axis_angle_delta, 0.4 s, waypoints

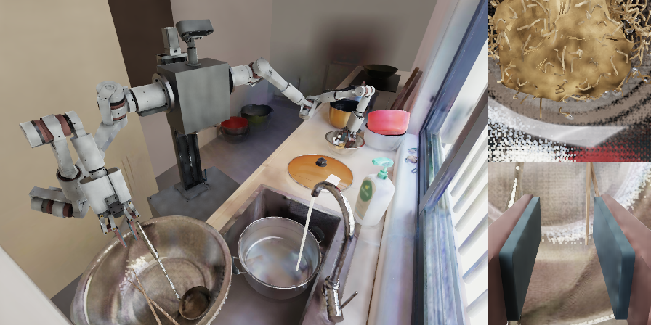R 476 -536 195, 24 1 -97, 0 -100 -1, 25. L 486 621 33, -13 -11 -99, 71 -71 -1, 77. Camera 979 -579 713, -61 55 -56, 67 74 0

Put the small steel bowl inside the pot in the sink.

right gripper: 2.5
left position: 0.1 0.0 6.2; rotation: -0.03 -1.00 0.07 0.2; gripper: 7.8
